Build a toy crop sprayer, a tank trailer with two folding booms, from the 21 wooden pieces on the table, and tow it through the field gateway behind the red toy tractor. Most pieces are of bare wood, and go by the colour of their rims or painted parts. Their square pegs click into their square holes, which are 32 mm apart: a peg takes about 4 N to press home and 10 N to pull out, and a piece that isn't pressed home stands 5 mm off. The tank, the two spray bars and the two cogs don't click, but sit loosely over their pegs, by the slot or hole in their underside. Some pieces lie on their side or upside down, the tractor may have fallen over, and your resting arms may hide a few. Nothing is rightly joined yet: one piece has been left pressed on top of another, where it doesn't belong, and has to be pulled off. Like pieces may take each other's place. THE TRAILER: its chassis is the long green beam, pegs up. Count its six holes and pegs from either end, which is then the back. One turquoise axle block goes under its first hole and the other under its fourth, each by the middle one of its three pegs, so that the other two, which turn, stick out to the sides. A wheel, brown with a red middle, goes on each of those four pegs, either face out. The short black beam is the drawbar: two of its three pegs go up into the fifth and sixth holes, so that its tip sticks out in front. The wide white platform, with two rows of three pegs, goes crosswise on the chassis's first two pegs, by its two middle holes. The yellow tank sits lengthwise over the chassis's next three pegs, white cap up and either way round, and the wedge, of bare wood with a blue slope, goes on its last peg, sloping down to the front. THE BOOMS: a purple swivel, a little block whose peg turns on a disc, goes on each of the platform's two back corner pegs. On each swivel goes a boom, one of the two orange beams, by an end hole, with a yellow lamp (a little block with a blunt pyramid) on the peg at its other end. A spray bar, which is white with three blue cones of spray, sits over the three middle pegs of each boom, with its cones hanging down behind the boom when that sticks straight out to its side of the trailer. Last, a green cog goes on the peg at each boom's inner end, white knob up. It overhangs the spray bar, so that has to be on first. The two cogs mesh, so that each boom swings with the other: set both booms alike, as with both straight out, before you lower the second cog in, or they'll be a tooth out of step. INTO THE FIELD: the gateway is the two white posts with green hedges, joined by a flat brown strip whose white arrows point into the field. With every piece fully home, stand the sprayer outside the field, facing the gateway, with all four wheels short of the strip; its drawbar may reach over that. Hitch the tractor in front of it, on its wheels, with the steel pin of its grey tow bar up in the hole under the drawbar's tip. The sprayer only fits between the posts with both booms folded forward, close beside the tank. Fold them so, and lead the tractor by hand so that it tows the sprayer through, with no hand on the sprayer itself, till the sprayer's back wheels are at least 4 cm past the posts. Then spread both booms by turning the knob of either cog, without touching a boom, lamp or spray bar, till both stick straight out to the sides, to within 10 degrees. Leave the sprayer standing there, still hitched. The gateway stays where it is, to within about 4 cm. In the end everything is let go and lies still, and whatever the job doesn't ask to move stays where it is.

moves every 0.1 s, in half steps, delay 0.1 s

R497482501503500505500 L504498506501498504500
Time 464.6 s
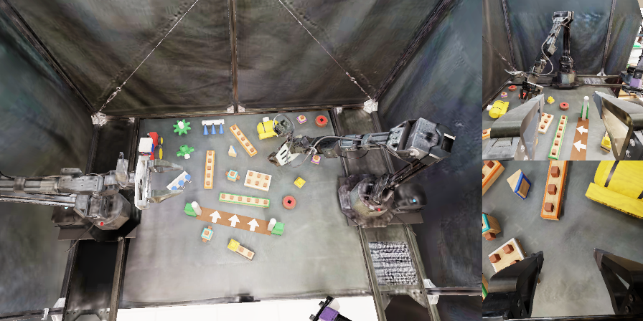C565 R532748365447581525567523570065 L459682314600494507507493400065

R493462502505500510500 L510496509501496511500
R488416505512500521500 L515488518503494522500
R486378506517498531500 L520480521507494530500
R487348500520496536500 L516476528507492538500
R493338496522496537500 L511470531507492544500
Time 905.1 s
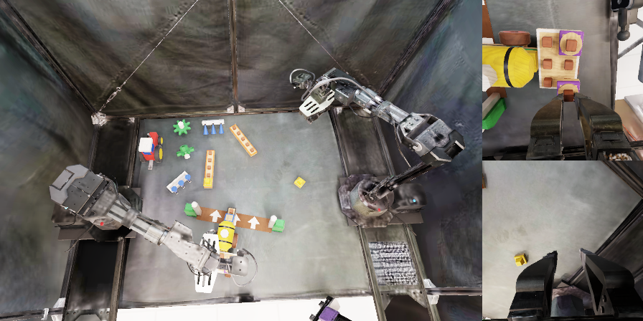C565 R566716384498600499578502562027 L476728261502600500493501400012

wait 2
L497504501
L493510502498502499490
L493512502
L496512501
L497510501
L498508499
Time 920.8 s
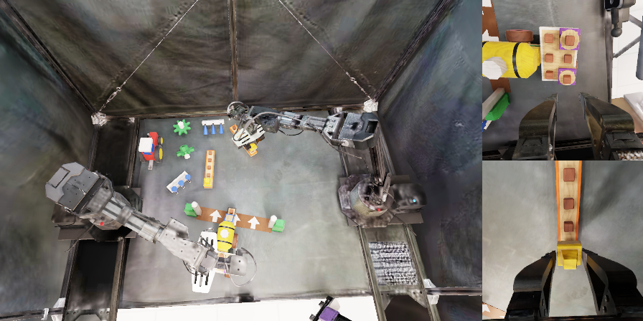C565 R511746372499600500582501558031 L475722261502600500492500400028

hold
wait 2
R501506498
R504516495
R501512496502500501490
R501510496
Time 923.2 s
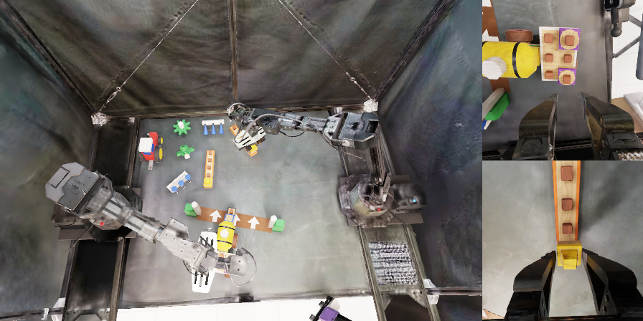C565 R512749372498600501582501557031 L475722261502600500492500400028

R501510498
R501510498
R501510498
R501510498
R501510498
R501510498
R501510498
R503510499
R501510498
R501508498
R501508498
R503510499
R500508500
R503510499
R501504496
R500500494
R504502495
R506504496
R504506493499492497490
R501504492499488497490
R500502494500494500490
R497502495498504499490
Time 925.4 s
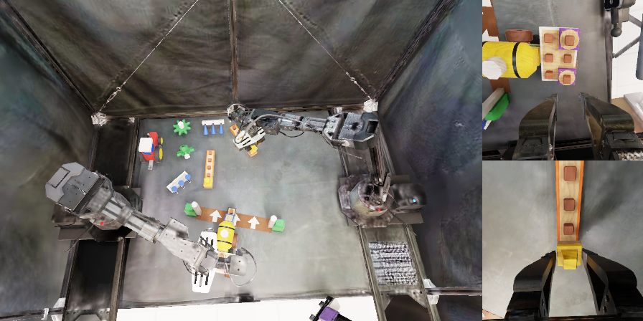C565 R512749372498600501581501559031 L475722261502600500492500400028

R501504498499510497490
R501506503499514497490
R499504502498504499490
R503504503501494498490
R504504501501488498490
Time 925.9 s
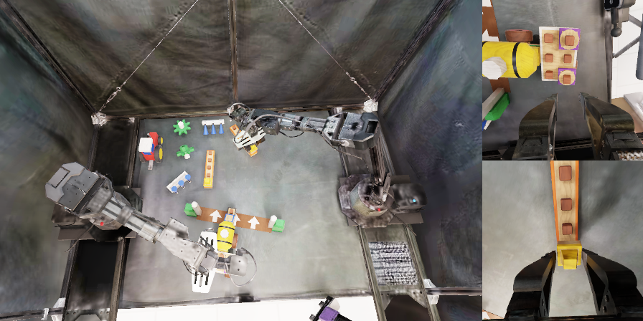C565 R512749372498600501583501555031 L475722261502600500492500400028

R506504500498486499490
R505504497498494499490
R504504493499504497490
R501506498500506500490
R499508497
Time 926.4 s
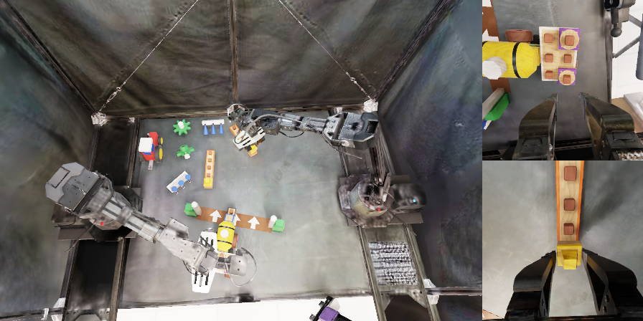C565 R512749372498600501581501559031 L475722261502600500492500400028

R498508499
R500508500
R499508497
R499506497
R498506499
R499510497
R501508498
R501508496
R501510496
R501510496
R501510496
R499508497
R499506497
R501508498
R501510496
R501494496
R501480498
R513470479
R525462462
R524460457
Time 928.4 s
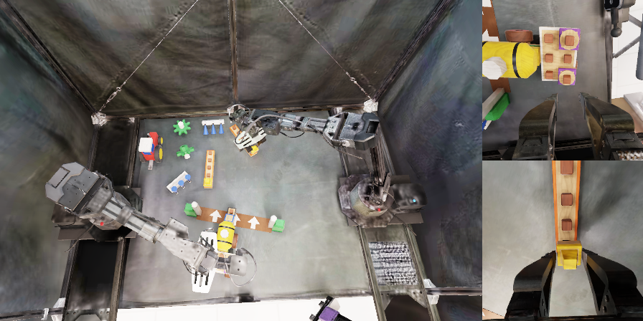C565 R514749370500600500582500558031 L475722261502600500492500400028

R521462463
R512474481
R505478491
R501484498
R498484499
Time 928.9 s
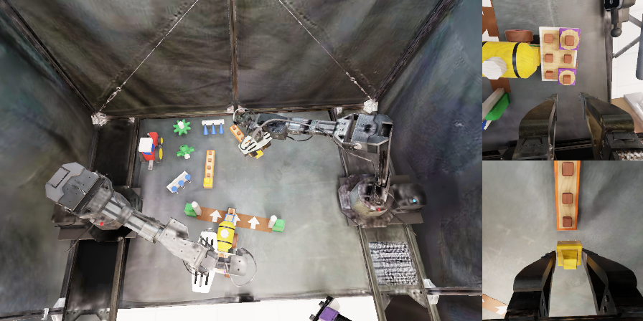C565 R517746364500600500581500558031 L475722261502600500492500400028

R498484499
R498484499
R498486499
R497492501
R500496500
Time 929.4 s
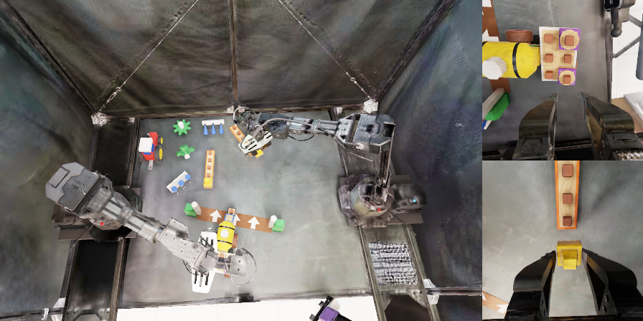C565 R517744364499600501581501558031 L475722261502600500492500400028

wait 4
R492498512
R484500524
R469500543501500503490
R463508555
R477518545
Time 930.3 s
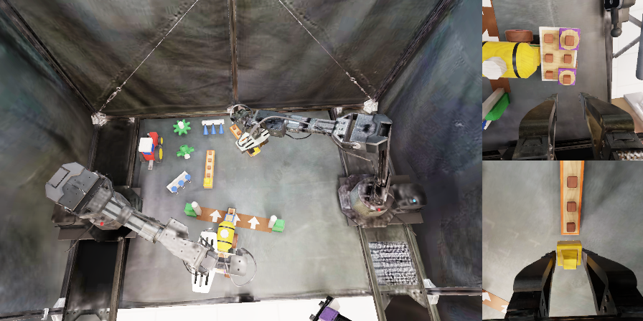C565 R513743367497600501581501559031 L475722261502600500492500400028

R493528527
R500532513
R501532509
R504528506
R506522506
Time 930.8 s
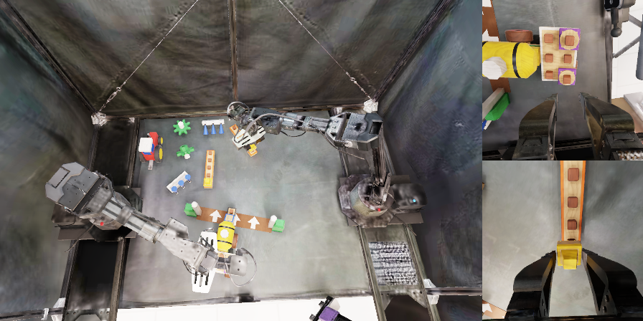C565 R511746371496600502581502558031 L475722261502600500492500400028

R506516506
R507516504
R509516505
R507514504
R503506505
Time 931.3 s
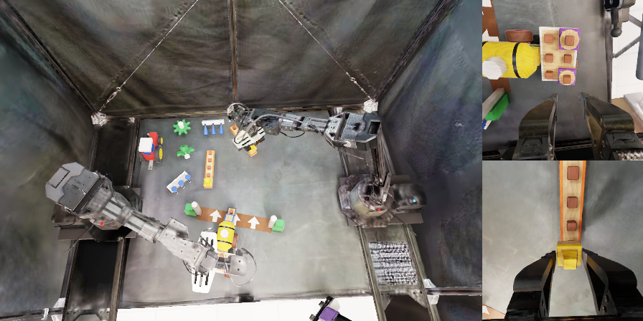C565 R511747371497600501581502558031 L475722261502600500492500400028

R501504503
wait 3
R500500500
R504504501
R504506499
R504506501
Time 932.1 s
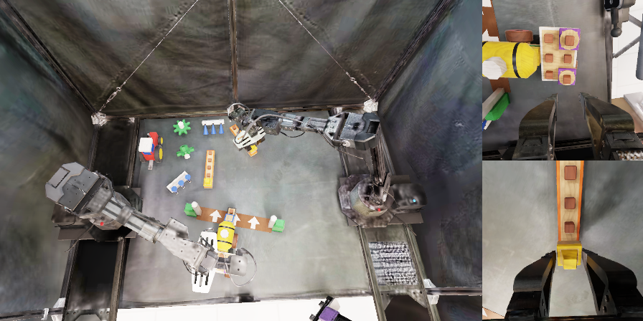C565 R512749372497600501581501558031 L475722261502600500492500400028

R502504501
R502504501
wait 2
R502502501
R501504498
hold
R501504498
R500504500
R499504502
